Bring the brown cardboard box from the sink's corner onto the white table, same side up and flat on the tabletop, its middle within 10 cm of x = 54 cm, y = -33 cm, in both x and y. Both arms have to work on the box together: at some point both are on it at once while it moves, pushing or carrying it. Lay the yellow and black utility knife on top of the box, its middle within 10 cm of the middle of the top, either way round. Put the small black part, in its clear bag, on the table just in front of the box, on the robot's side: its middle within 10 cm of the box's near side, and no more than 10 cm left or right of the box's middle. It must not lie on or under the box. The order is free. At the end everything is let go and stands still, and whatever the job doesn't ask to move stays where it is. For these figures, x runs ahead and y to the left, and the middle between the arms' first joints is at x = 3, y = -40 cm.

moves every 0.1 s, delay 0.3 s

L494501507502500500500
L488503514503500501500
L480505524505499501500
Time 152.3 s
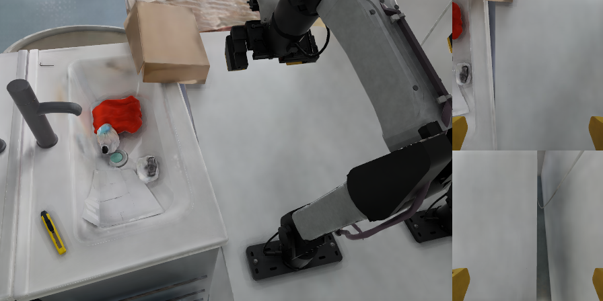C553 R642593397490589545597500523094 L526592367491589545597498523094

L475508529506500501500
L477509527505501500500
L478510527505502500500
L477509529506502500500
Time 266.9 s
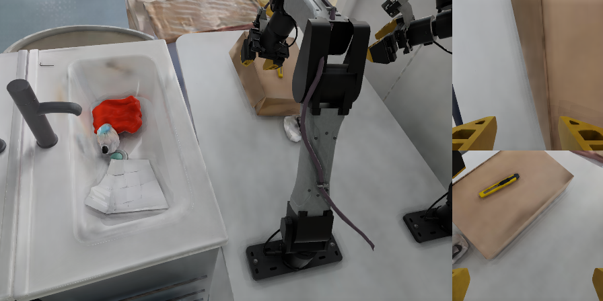C553 R603614424438567542558502581094 L533636421479595523598520508047

L489462473505499501500
L488465470504498501500
L482466464503497501500
L488466473504498501500
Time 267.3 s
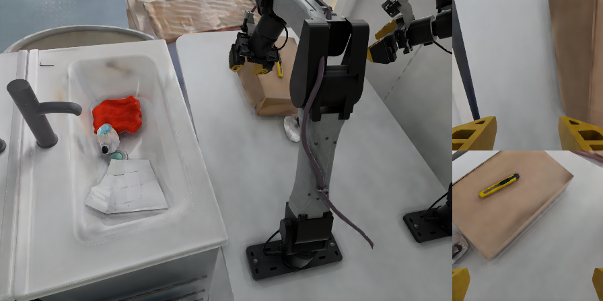C553 R603614424438567542558502581094 L525634413478595520597520512047

L488466473504499501500
L487468470504499501500
L483469463503498501500
L490468473505499501500
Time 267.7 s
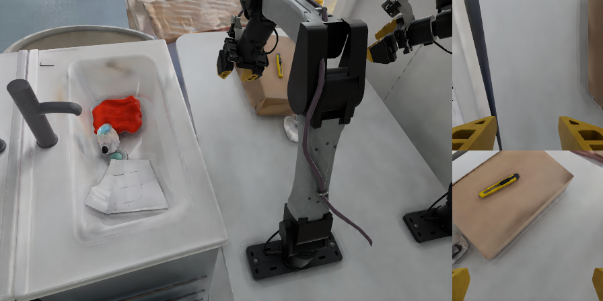C553 R603614424438567542558502581094 L517633404476596515596521516047

L490469474505500502500
L488472471504501502500
L482474466504500502500
L489473476505501502500
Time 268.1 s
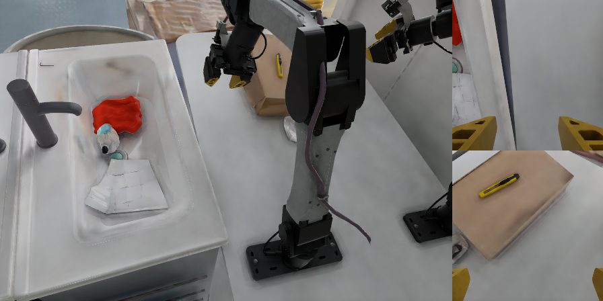C553 R603614424438567542558502581094 L509633396476596511595522520047

L489474478506502502500
L487476476506502502500
L481477470506501502500
L490475480507502502500
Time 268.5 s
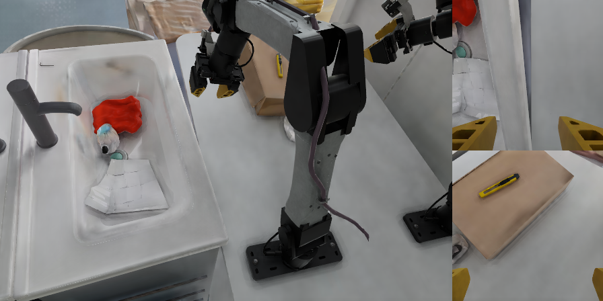C553 R603614424438567542558502581094 L502633386475597506595523522047

L491476482508504502500
L488479480508504502500
L483481474508504502500
L491479482507504502500
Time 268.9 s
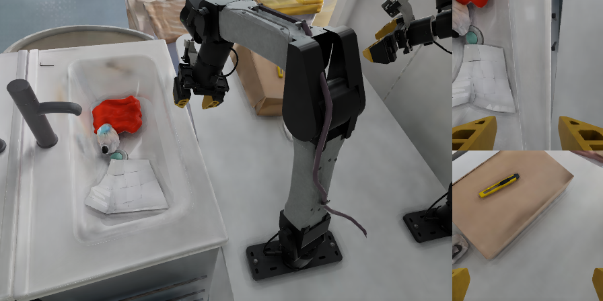C553 R603614424438567542558502581094 L493634377475597503594524524047

L492479484507505502500
L489481484508505502500
L483483478508504502500
L491480485508505502500
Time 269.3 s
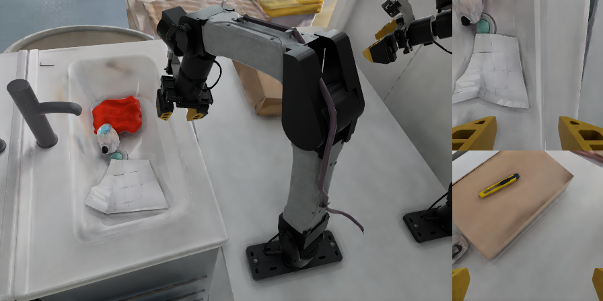C553 R603614424438567542558502581094 L485636369474597503594524525047

L492480487508506502500
L489482486508506502500
L483484480508505503500
L491483488507505503500
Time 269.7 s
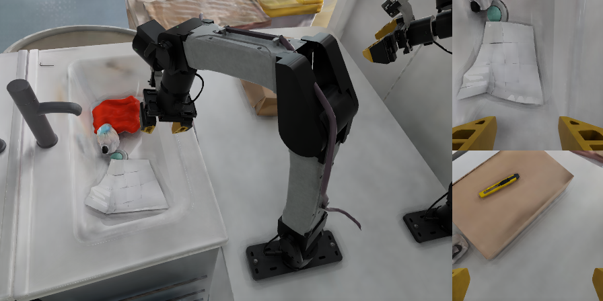C553 R603614424438567542558502581094 L477638361475597503594523525047

L493490491507505502500
L490496492507505502500
L486503487506505501500
L488513488505505500500
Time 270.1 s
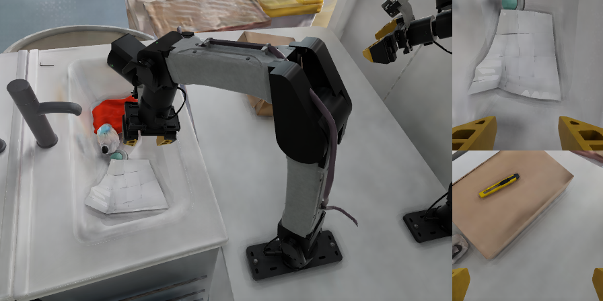C553 R603614424438567542558502581094 L469639353475597504594524525047

L492522493505505500500
L499517500505505499500
L502519503504505499500
L501520507505505500500
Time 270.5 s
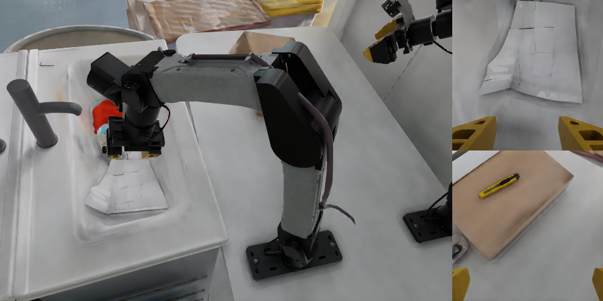C553 R603614424438567542558502581094 L461645346472596506593525526047

L503518507505504500500
L505516507504503499500
L504511508505503500500
L503509509505503501500
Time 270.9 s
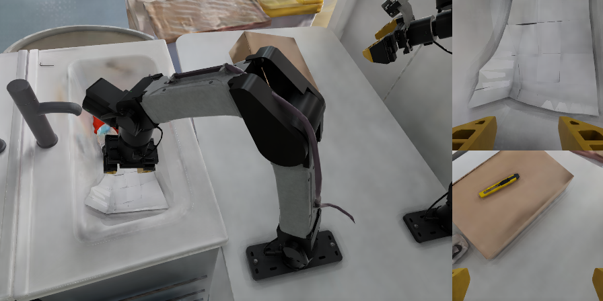C553 R603614424438567542558502581094 L458656344473596507594525524047

L504507508505502500500
L504503509505502500500
L504499510505502500500
L504497510505503501500
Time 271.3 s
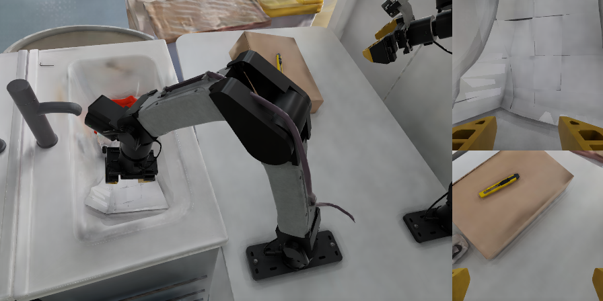C553 R603614424438567542558502581094 L458665343474596506594524523047

L503496510505503501500
L504496510505502501500
L504497510505502500500
L504495510505502500500
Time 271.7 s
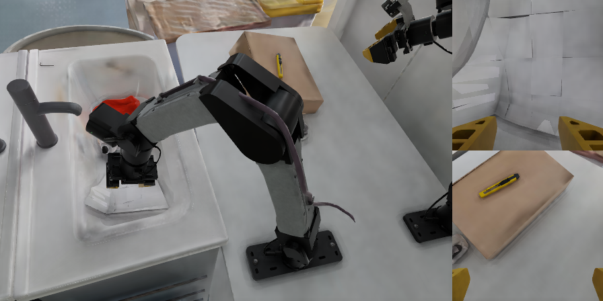C553 R603614424438567542558502581094 L457669343474596506594524523047

L504492511505502501500
L503489511505502501500
L504488511505502501500
L504487511505502501500
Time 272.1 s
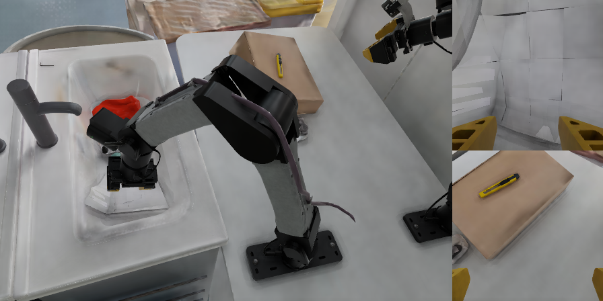C553 R603614424438567542558502581094 L457672342475597506594523523047

L504487511505502501500
L504487511505502501500
L503487510505502501500
L501487508504502502500
L499486506503501503500
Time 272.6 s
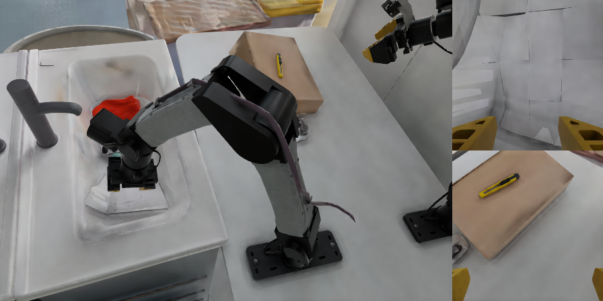C553 R603614424438567542558502581094 L458672343475597507595523523047

L499488505502501503500
L499492503
L500497502
hold
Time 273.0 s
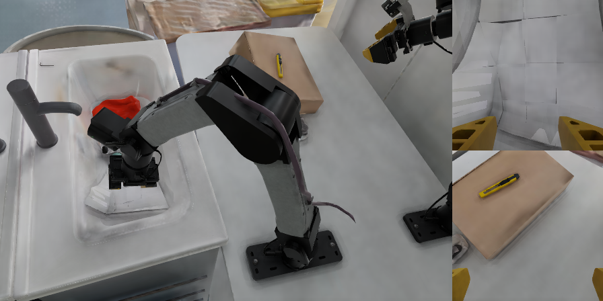C553 R603614424438567542558502581094 L458671344475596510595522523047

hold
hold
hold
hold
hold
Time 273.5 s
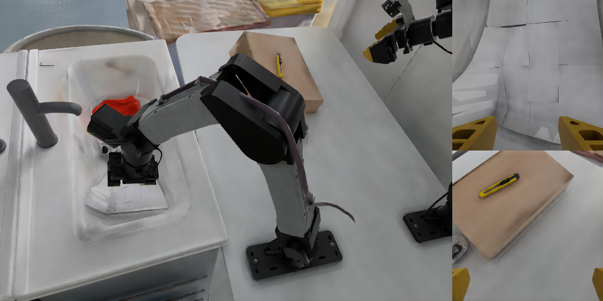C553 R603614424438567542558502581094 L458669344474596511594523523047

L499508500
L497515499
L497523499
L499529497
L503531495498500495500
L505531494498499494500
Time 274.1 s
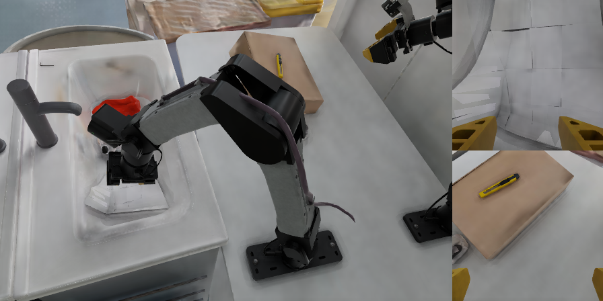C553 R603614424438567542558502581094 L457669345471595512594526523047

L503528495498499496500
L502524495498499496500
L504525494498499496500
L503525494498499496500
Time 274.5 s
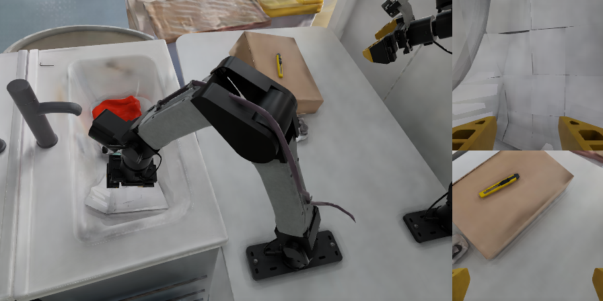C553 R603614424438567542558502581094 L456673346470595513594526523047

L503525494498499496500
L504526493498499496500
L503525493498499496500
L504526493498499495500
